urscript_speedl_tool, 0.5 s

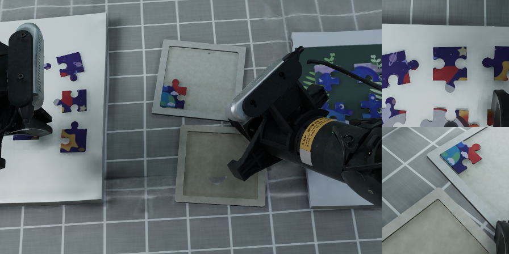R 49 695 343, -55 64 54, 71 1 71, 0. L -185 658 321, 47 88 9, 8 6 -100, 7. Camera 711, -1 90 43, 100 2 0

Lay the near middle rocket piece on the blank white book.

speedl(in_tool([0.000, 0.000, 0.000, 0.00, 0.00, 0.00]), a=5) # right
rq_move(255) # right
speedl(in_tool([-0.009, 0.005, 0.014, -0.05, 0.01, -0.03]), a=5) # left
rq_move(250) # left
